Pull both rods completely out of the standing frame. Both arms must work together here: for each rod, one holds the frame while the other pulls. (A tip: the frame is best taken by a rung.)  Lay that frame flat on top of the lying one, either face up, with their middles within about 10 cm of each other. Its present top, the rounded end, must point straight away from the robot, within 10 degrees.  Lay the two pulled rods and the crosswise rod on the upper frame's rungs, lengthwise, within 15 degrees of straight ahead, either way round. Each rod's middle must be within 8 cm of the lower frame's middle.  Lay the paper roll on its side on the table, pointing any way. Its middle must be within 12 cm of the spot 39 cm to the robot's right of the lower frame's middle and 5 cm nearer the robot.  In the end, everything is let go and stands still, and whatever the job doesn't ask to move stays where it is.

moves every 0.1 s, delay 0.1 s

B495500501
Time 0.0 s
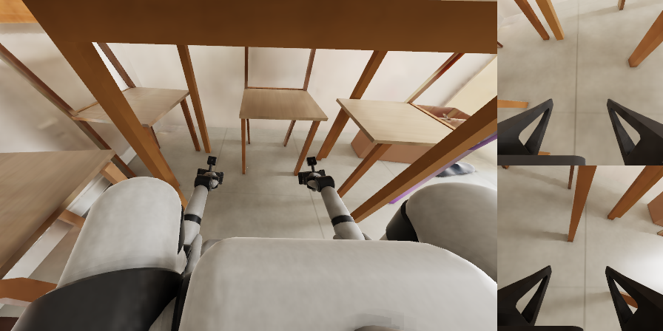C546 R590657381517566573598478497089e575603264 L449659383492568573598518494089e455604266

B490499500
L499502499 B486499500
B482499500
B481498500
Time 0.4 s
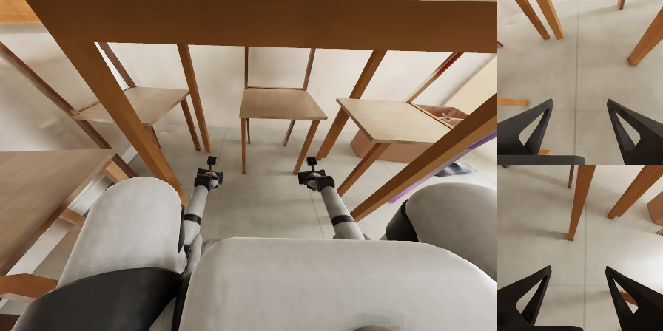C546 R590657380517566573598478497089e575603264 L449659382492568573598518494089e455604266

B481498500
B481497500
B481498500
B481498500
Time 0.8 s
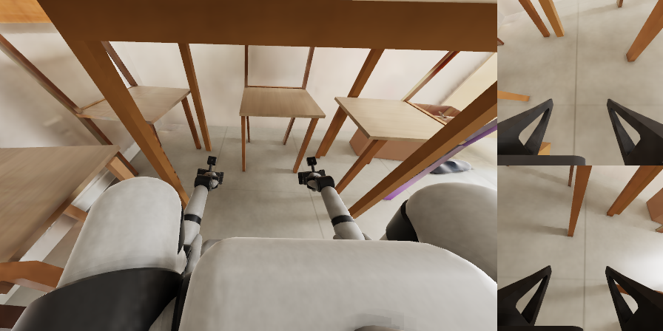C546 R590656381516566573598478498089e576602264 L449658382491568573598518495089e456603265

B481498500
B481498500
B481497500
B481497500
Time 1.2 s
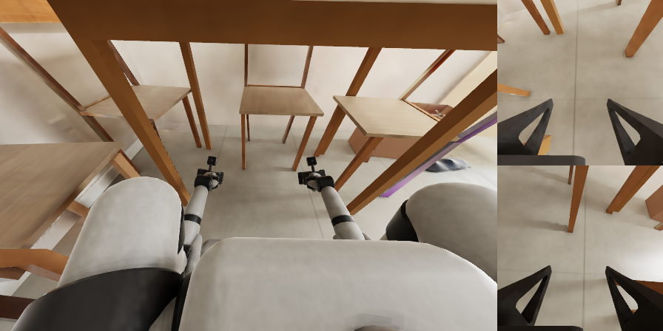C546 R590655379516566573598478499089e576601262 L449657379491568573598518496089e456602262

B481497500
B481498500
B481498500
B482498500
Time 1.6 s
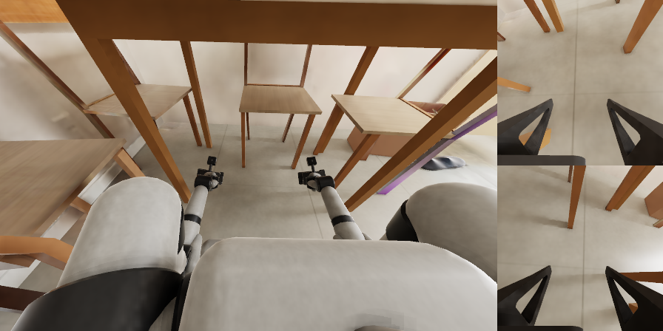C547 R590656378517566573598478498089e575603262 L449659380492568573598518495089e455604263

B482498500
B482498500
B481498500
B481498500
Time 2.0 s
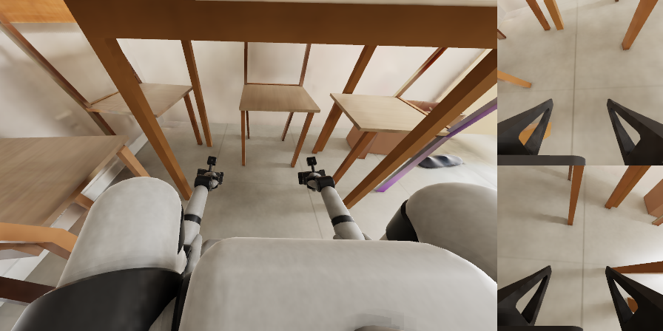C546 R594655381516566573598478499089e581602265 L453658382491568573598518496089e460603265

B481497500
B481497500
B481497500
B481498500
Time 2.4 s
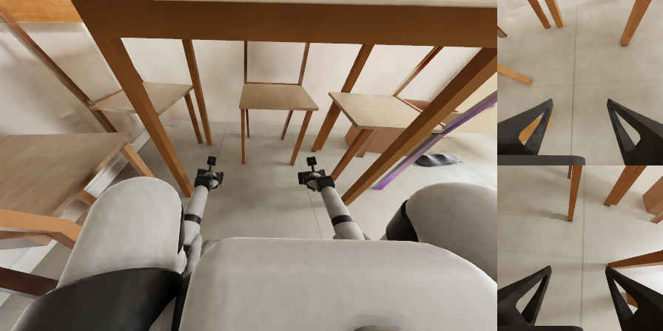C546 R590655380516566573598478499089e576601264 L449657381491568573598518496089e456602264

B481498500
B481498500
B486498500
B491498500
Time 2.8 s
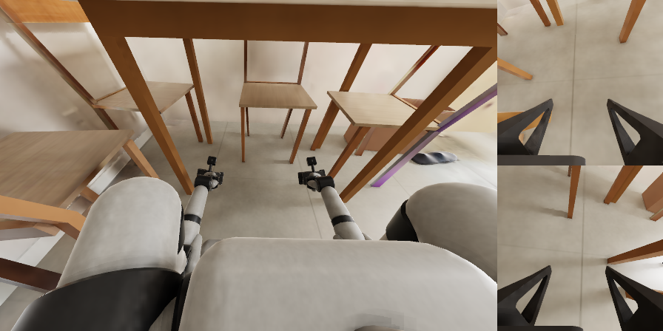C546 R587659380516566573598478499089e573605264 L446661380491568573598518496089e453606264

B495499500
hold
hold
hold
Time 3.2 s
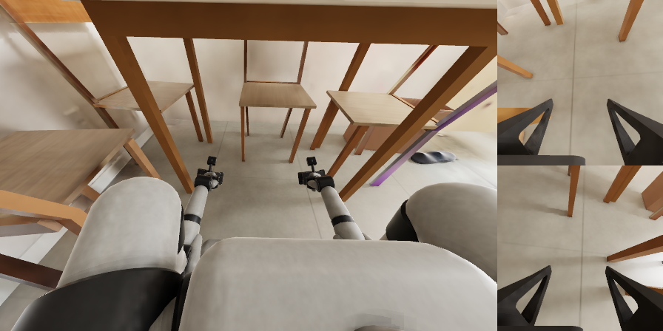C546 R590655379516566573598478498089e576602260 L449657380492568573598518495089e454603262

hold
R500494487500500501500 L499493486500500499500
R499488473499499503500 L499486473500500498500
R499489463498499504500 L497486464499500497500
R503498471497500502500 L496496472498500498500
R499497472498499503500 L498494473498501498500
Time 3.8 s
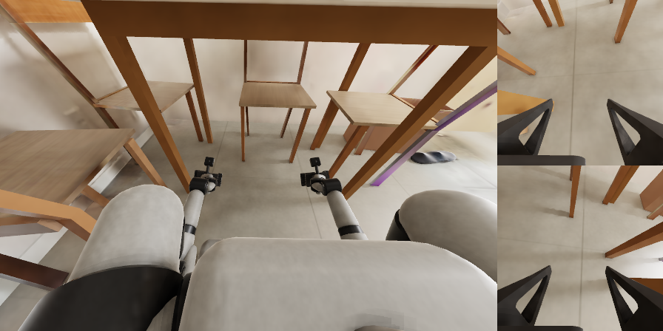C546 R590649371514566574598481499089e578604253 L449651372493567574599515495089e452604254

R498492469498499504500e500506469 L499489469498501497500
R500487464499499504500e500505465 L496481467500501497500
R499497472498499503500 L499494474498501497500
R498497472498499503500 L501495473498501497500
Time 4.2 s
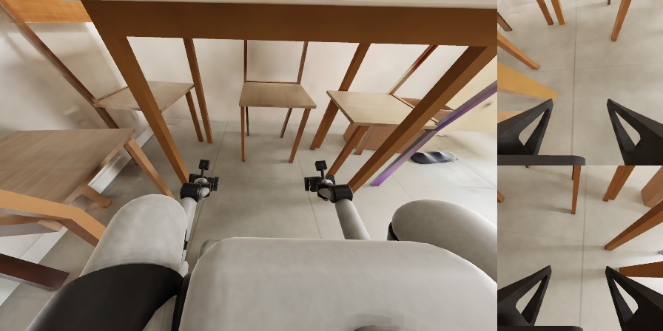C546 R589644359510567574599485500089e578605241 L447646360497568573599512494089e450605242

R498492469498499504500 L500490468498501497500
R498486465499498504500 L498482466500501498500
R498496473497498503500 L501494474498501498500
R497495473497499503500 L501493474498501497500
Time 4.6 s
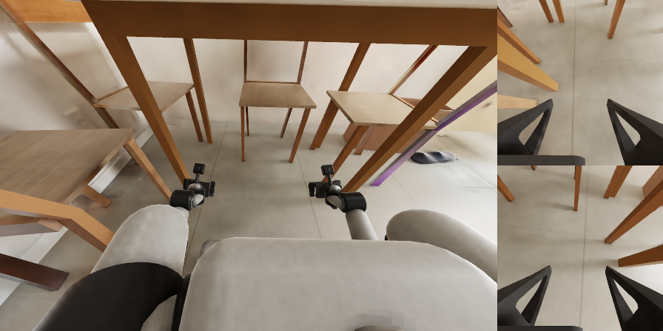C546 R589640348506568573599489501089e578605230 L447641349499569572599509493089e449605232

R498489470498499503500 L500487470498501496500
R498484466499498504500 L499480467500501497500
R496495474498498504500 L503492475498501497500
R497486469498499505500 L498483470498501498500
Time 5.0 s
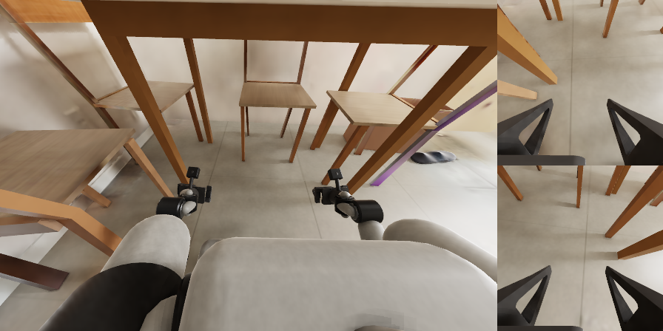C546 R589634337503569573600494503089e583600221 L446636338503570571600504492089e442598223

R498473459498498506500 L495470464499503495500
R504475466497499502500e593401484 L494472469498501499500e425408487
R496467461495499503500e572392487 L503470466494502496500e449408490
R493479473495499502500e530431492 L506478475496501499500
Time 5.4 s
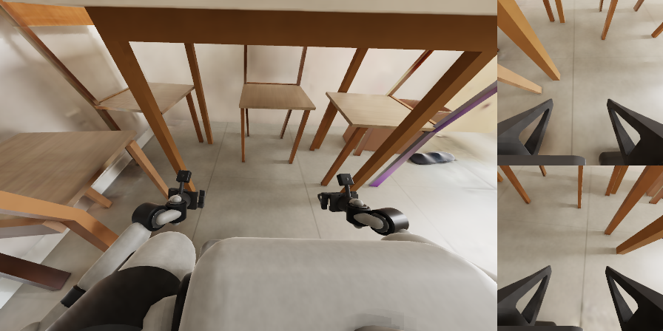C546 R591630332498568573600499504089e601587217 L444630333506569572600500492089e424583221

R496479478493499502500 L499473485494500498500
R497483484496501502500 L501482488496498499500
R500479493503500498500 L500482494502498502500
R494496491 L504489492504499502500
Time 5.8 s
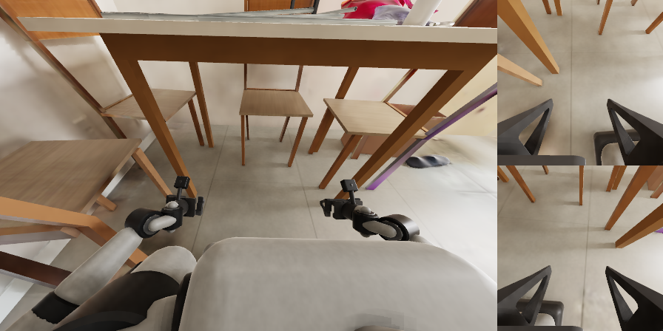C545 R590634326496572569600500505089e609576216 L444633328506572569600499493089e422575219

R502472496499502501500 L498471496499498499500
R504471496500502500500e490477492 L499471497500498499500
R501478497 L499478496503500503500
R500475494498502501500 L499472496499499499500
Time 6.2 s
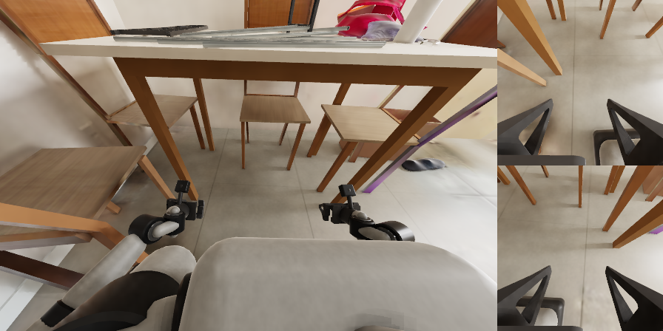C546 R588637323497571570600501503089e604579212 L443636326503572570600501494089e423578216

R504472496500502500500e487478491 L500472496499498498500
R502479497503500499500 L499476497503500502500
R499472497500501501500 L500470499500499500500
R503472496500502500500 L500471497500498499500
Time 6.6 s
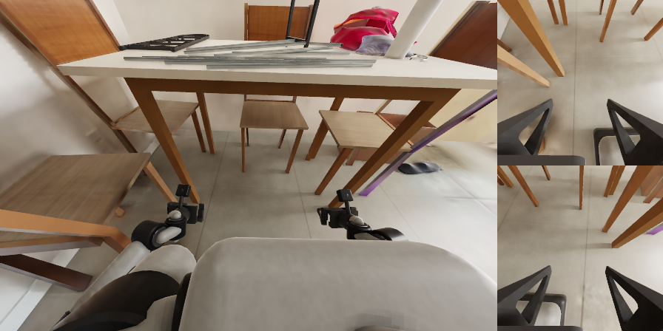C546 R590641319498572570600502501089e601583207 L444640321505573568600497497089e428582211

R503478501 L498476499503500503500
R499472497499501501500 L501470499500499499500
R504472497e489476494 L501472496499498498500
R501479500 L498477500502501502500
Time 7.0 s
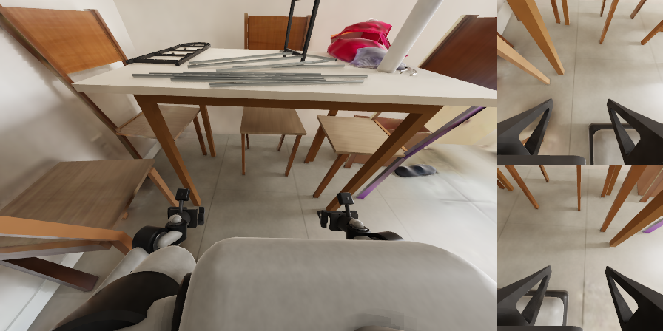C546 R592640320500570571600499500089e599584205 L442640322501571570600501498089e430583208

R499472498 L501471500499499499500
R504473498500501500500e497474497 L501475496499499499500
R500482499 L499479500502501502500
R498473498499501501500 L501471501499499498500
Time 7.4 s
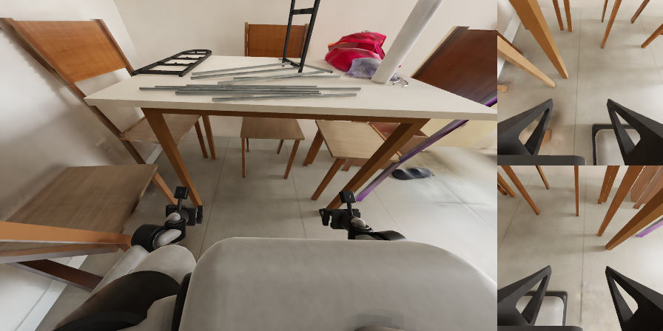C546 R590643319500571571600501499089e595586206 L441641324501570571600501497089e429584211

R504474498e496475498 L501475497498499499500
R500481501 L498480499502501503500
R498472499 L502470501499500499500
R503474499e497474497 L502474498499499498500
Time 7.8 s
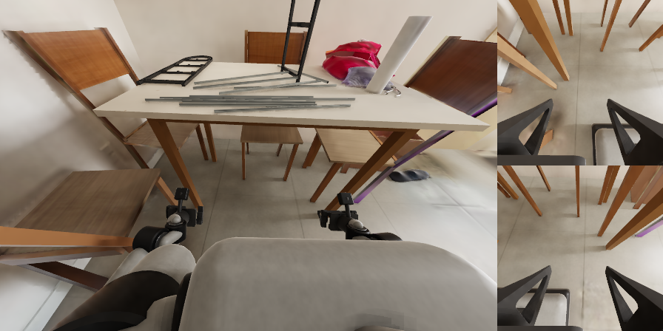C546 R595642321499571570600501500089e602585208 L446642319500572569600497503089e439584207

R500482500 L499478502502502503500
R498471497 L502471501499500499500
R503474498e497474497 L502474498500500499500
R499482500 L499480500502502502500
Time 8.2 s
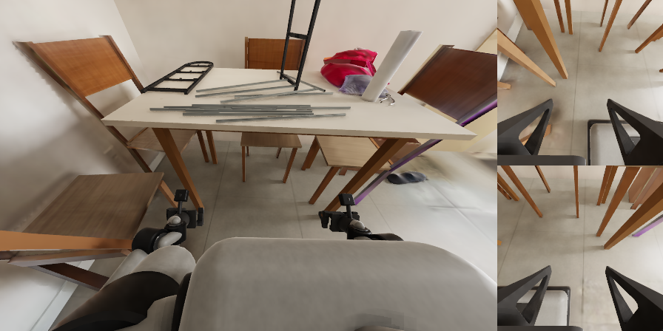C546 R590644321501570571600500499089e594588206 L438643323500571570600501499089e431587209

R497472498 L502471501499500498500
R503474499e499473498 L502473496499500499500
R499460503 L499459506499501501500
R497471499 L503470500500500499500
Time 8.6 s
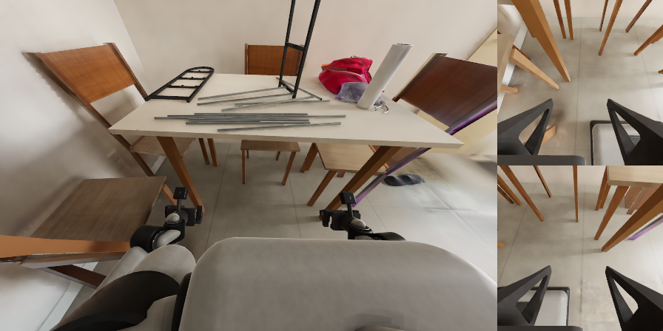C546 R593643321499571570600502499089e598586207 L443641322501572569600498501089e435585209

R501481499 L501479497502501502500
R498471498e494474497 L502470500500500499500
R503472500e491475496 L502471497500499499500
R500457504 L497457506499500502500
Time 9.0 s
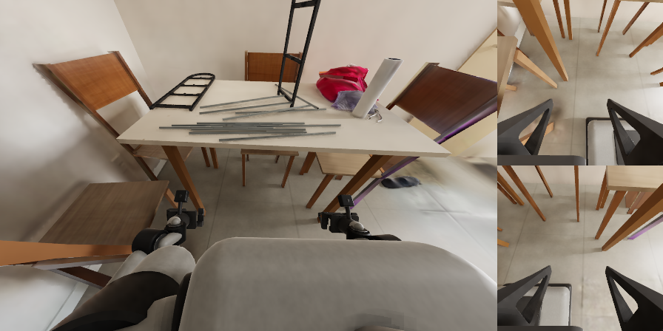C547 R592642314501571571600500498089e595585200 L441641318501571570600501498089e433585204

R499472499 L503469500500500499500
R501481500 L501479498502502502500
R499471499e494475497 L502470501500500499500
R503472500e490477496 L502471497501499498500
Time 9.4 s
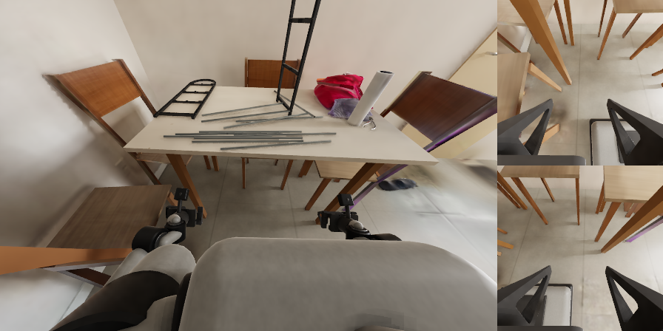C546 R592644319499572569600502499089e598585206 L443642319502573569600497500089e434584208

R500457504 L497457507500501501500
R499472499 L502469500500500499500
R501481500 L501480497502501502500
R498471498e493475496 L503470500500500499500
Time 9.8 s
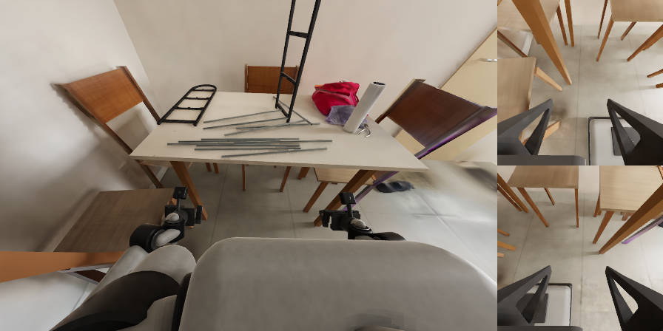C547 R589645320498571570600502500089e595587206 L438642321499571571600501500089e430585208

R503472499e485480494 L503471496500499498500
R500457501 L497456507499501502500
R500473499 L503470500500500499500
R501481501 L501480498502502502500
